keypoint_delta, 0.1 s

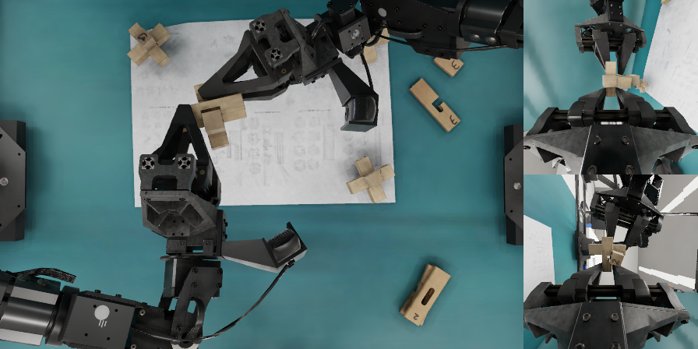R -54 467 99, -87 0 -50, -1 -100 1, 18. L -76 448 63, 1 28 96, 4 96 -28, 18. Camera 698, 0 100 2, 100 0 0

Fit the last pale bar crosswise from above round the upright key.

R500500499500481501500518501 L503499509490484505492520495
